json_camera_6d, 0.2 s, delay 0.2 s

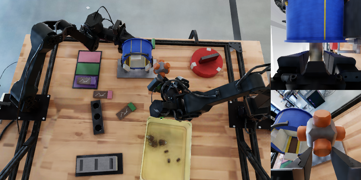R 107 -50 802, -27 -71 66, 77 25 58, 25. L -1 -212 877, 94 30 -19, 7 37 93, 30. Camera 863, -1 -37 -93
{"right": {"position": [0.107, -0.050, 0.802], "rotation": [0.577, -0.663, -0.477, 0.772, 0.252, 0.584], "gripper": 0.025}, "left": {"position": [-0.001, -0.212, 0.877], "rotation": [-0.345, 0.881, -0.324, 0.068, 0.368, 0.927], "gripper": 0.030}}

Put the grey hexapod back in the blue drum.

{"right": {"position": [0.077, -0.036, 0.788], "rotation": [0.766, -0.577, -0.284, 0.534, 0.325, 0.781], "gripper": 0.000}, "left": {"position": [-0.001, -0.212, 0.877], "rotation": [-0.345, 0.881, -0.323, 0.069, 0.367, 0.928], "gripper": 0.000}}
